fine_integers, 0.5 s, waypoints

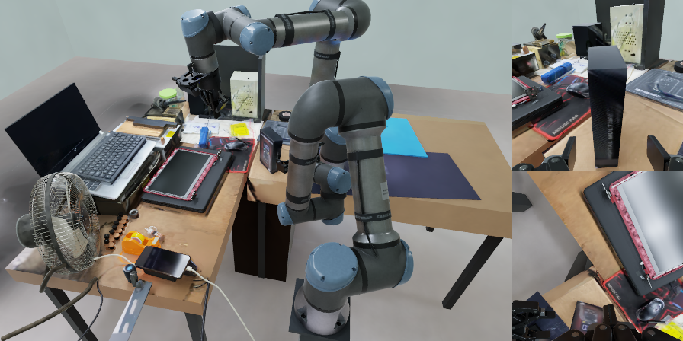R 412 -112 335, -9 -12 -99, 87 -50 -1, 0. L 187 -212 106, 66 -68 -34, -74 -67 -8, 70. Camera 73 807 899, 17 -75 -64, -98 -22 0
41218,-11173,33487,26579,15348,-2106,49,18660,-21250,10621,20632,-9816,15083,7033

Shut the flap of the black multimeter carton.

done
